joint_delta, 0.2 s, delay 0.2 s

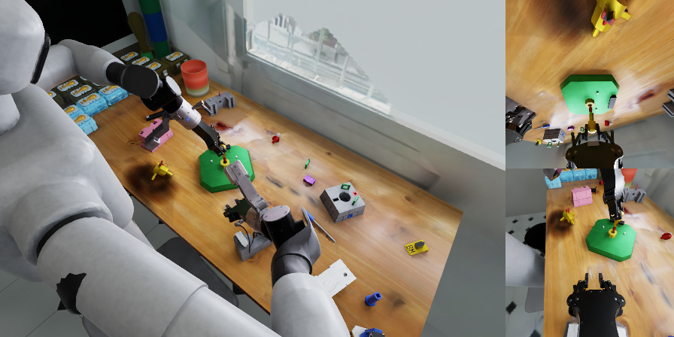R joints 82 77 -121 -115 49 1 28, 301 -135 65, 13 75 -65, 98 -18 -1, 26. L joints -71 40 85 -116 57 -40 -60, 404 26 114, 41 -28 -87, 56 83 0, 20. Camera 49 -447 735, 45 43 -78, 69 -73 0

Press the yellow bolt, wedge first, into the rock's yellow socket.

R500500500500500500500501 L506499503503511502507480
